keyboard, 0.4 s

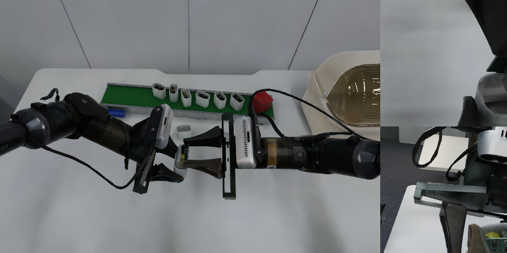R 0 406 228, -99 12 7, 5 -13 99, 37. L -26 471 230, 77 63 -12, -10 -6 -99, 47. Camera 677, 0 82 58, 100 0 0

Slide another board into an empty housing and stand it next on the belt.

R> a1 f6 s3 x37 L> x45
